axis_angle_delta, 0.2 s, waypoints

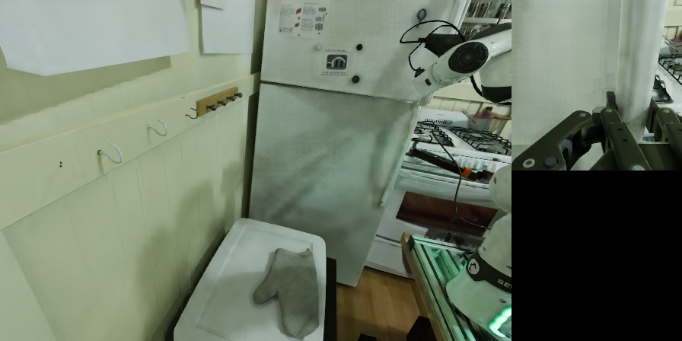R 541 94 805, 96 -16 -21, -17 -99 -1, 28. Camera -536 468 871, 87 20 -46, 26 -96 8

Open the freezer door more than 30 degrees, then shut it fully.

position: -5.8 1.4 0.0; rotation: -0.25 -0.06 -0.97 3.4; gripper: 0.0
